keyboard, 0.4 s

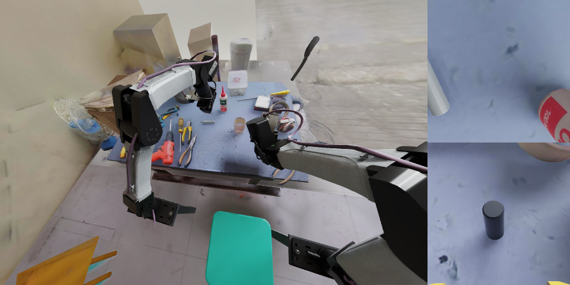R 169 497 321, 28 58 77, 94 0 -33, 43. L -73 469 473, 7 96 28, 30 -29 91, 37. Camera 568, -10 87 48, 99 12 0

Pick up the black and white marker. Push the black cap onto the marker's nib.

L> a6 f2 s2 k8 q7 l5 x1
